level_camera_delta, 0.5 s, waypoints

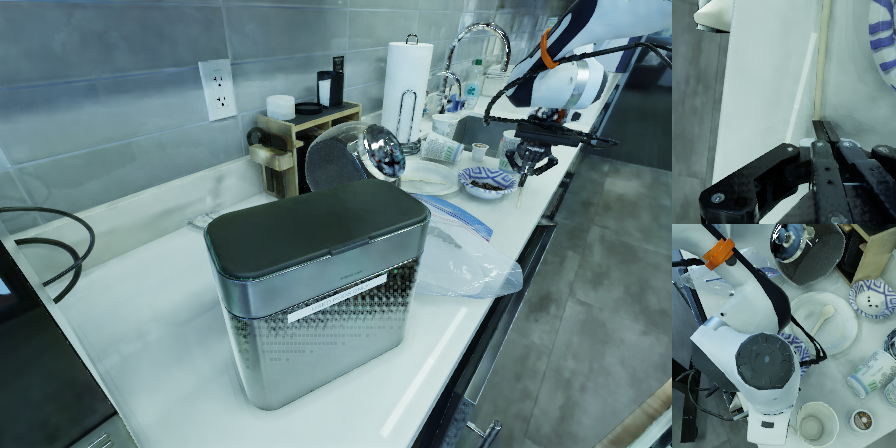R 530 392 827, 0 100 0, -88 0 48, 4. Camera 405, 1 55 84, 100 -2 0

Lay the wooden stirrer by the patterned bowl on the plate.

R449419454500500500496
